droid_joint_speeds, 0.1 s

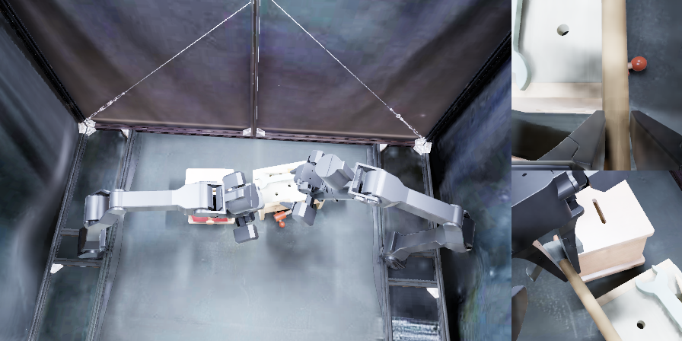R joints 0 73 84 -51 0 0, 102 -119 315, 22 74 -64, 96 -29 -1, 86. L joints -8 111 106 -52 -13 -3, 87 -26 192, 27 -50 -83, -95 -25 -16, 10. Camera -291 -33 1326, 40 0 -92, 3 -100 1

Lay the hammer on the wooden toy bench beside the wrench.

[0.00, 0.00, 0.00, 0.00, 0.00, 0.00, 0.00, 0.20, 0.94, 1.28, -0.35, -0.07, -0.08, 1.00]
